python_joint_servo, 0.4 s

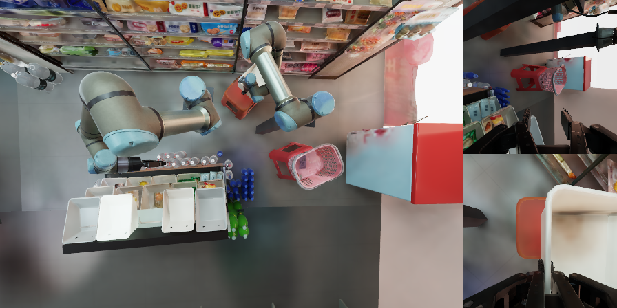R joints 120 7 109 -208 -95 157, 250 -23 -601, 8 -5 -100, 80 -59 9, 7. L joints 211 -62 110 -87 -69 -73, -364 461 -91, 6 -82 -57, 4 -57 82, 48. Camera -249 152 940, -3 -6 -100, 10 -99 6
right.servo_j([2.099, 0.124, 1.902, -3.635, -1.654, 2.747])
right.gripper.move(0.007)
left.servo_j([3.681, -1.079, 1.925, -1.525, -1.202, -1.274])
left.gripper.move(0.048)

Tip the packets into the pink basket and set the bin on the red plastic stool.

right.servo_j([2.171, 0.283, 1.612, -3.482, -1.636, 2.820])
right.gripper.move(0.000)
